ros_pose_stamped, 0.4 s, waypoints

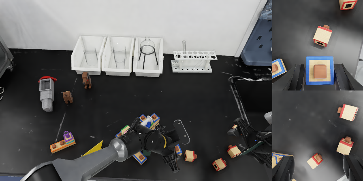R 300 -295 173, 43 19 -88, -64 -62 -45, 56. L 293 -97 97, 20 -53 -83, -95 -32 -3, 31. Camera -1 24 766, 65 3 -76, 5 -100 0
right_pose: {position: {x: 0.3001, y: -0.2955, z: 0.1730}, orientation: {x: -0.887, y: 0.394, z: -0.162, w: 0.180}}
right_gripper: {position: 0.0559}
left_pose: {position: {x: 0.2932, y: -0.0971, z: 0.0970}, orientation: {x: 0.773, y: -0.562, z: 0.246, w: 0.162}}
left_gripper: {position: 0.0309}

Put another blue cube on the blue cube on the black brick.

right_pose: {position: {x: 0.3003, y: -0.2973, z: 0.1765}, orientation: {x: -0.885, y: 0.395, z: -0.170, w: 0.178}}
right_gripper: {position: 0.0562}
left_pose: {position: {x: 0.2974, y: -0.0992, z: 0.1052}, orientation: {x: 0.772, y: -0.557, z: 0.258, w: 0.165}}
left_gripper: {position: 0.0000}
